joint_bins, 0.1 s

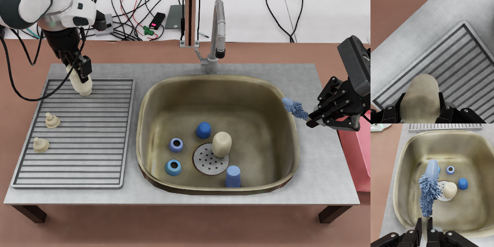R joints 28 -23 -8 -143 38 125 -91, 390 -268 317, -1 57 -82, 100 2 0, 12. L joints -4 15 -20 -104 7 115 13, 577 311 254, 0 2 -100, -63 -77 -1, 51. Camera -1 7 873, 56 1 -83, 2 -100 0

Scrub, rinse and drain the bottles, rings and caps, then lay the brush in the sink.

128 128 128 128 128 128 128 0 128 128 128 128 128 128 128 233
